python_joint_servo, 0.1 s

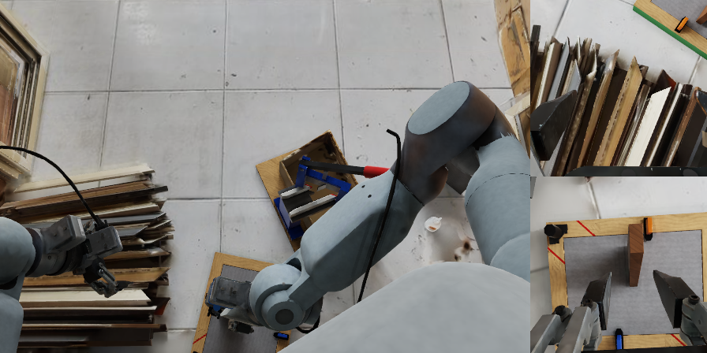R joints -10 62 -86 105 93 -25 48, 255 13 107, 19 22 -96, 75 -66 0, 41. L joints 29 -48 20 -81 10 15 72, 437 150 181, -5 -42 -91, -99 12 0, 101. Camera 105 27 1190, 32 -18 -93, -50 -87 0
right.servo_j([-0.173, 1.090, -1.494, 1.838, 1.632, -0.438, 0.837])
right.gripper.move(0.041)
left.servo_j([0.507, -0.845, 0.351, -1.416, 0.168, 0.256, 1.249])
left.gripper.move(0.101)

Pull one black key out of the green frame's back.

right.servo_j([-0.181, 1.118, -1.507, 1.776, 1.622, -0.427, 0.807])
right.gripper.move(0.030)
